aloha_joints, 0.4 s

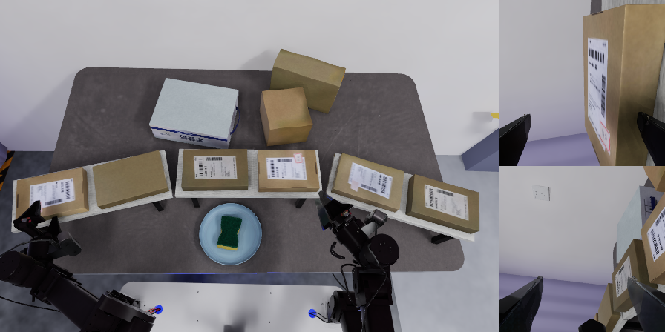R joints -2 30 25 6 -38 82, 253 -208 282, 81 59 1, 9 -10 -99, 73. L joints 66 58 22 19 51 104, 237 511 179, 95 24 -20, -20 -4 -98, 91. Camera -13 0 1041, 42 -4 -91, 0 -100 4
[1.155, 1.018, 0.381, 0.336, 0.889, 1.811, 0.99, -0.035, 0.526, 0.441, 0.113, -0.671, 1.422, 0.79]

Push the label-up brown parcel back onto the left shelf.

[1.226, 0.939, 0.415, 0.193, 0.946, 1.795, 1.00, -0.035, 0.526, 0.441, 0.113, -0.671, 1.423, 0.80]
